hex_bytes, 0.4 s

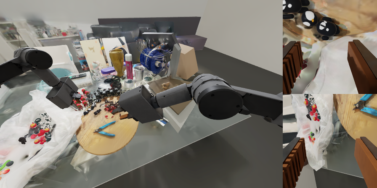R -84 303 220, -82 56 12, 56 83 0, 36. L -362 417 369, 12 99 11, 8 10 -99, 31. Base. Camera 529, 0 67 74, 100 0 0

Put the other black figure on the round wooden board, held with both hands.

80080080080080080076E2E790979582688BA628E8800800800
